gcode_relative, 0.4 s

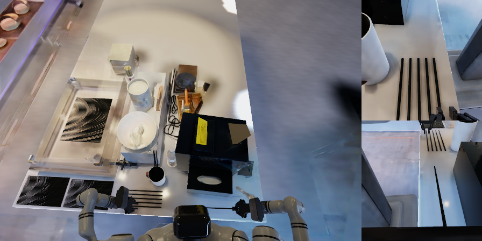R 136 -259 80, 5 61 -79, 100 -8 1, 4. L 175 296 43, -4 -50 -87, -100 9 0, 17. Camera 55 35 1245, 49 -1 -87, -4 -100 0

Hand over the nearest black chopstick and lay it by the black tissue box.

T1 G91 G1 X0.0 Y-4.7 Z-53.4 A0.0 B0.0 C-0.1 S0.0
T2 G91 G1 X-0.6 Y-0.4 Z-12.0 A0.0 B0.0 C0.0 S17.8
